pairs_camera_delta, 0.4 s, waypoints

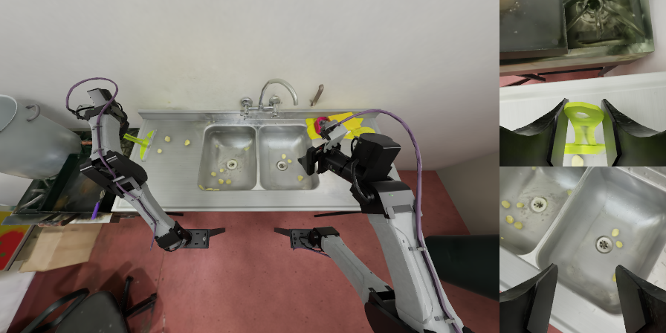R 209 -39 509, -44 -49 75, 86 -46 20, 63. L -642 -160 694, -78 14 61, 10 -94 34, 35. Camera 883, 0 -38 -93

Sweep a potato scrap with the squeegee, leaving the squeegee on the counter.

R: position x=+0 y=+0 z=+0 rotation rx=+0.1 ry=+0.0 rz=-0.1 grip=-1 | L: position x=-14 y=+6 z=+42 rotation rx=-0.8 ry=+0.2 rz=+2.7 grip=-35
